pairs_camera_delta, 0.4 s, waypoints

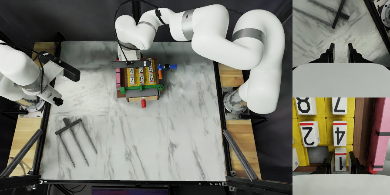R -79 -175 989, 0 34 94, -100 7 -3, 27. L -365 10 789, 0 33 94, -82 -54 19, 26. Camera 991, 0 -33 -94

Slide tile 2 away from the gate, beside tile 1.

R: position x=+23 y=+10 z=-29 grip=+2 | L: position x=+0 y=+0 z=+0 grip=+1
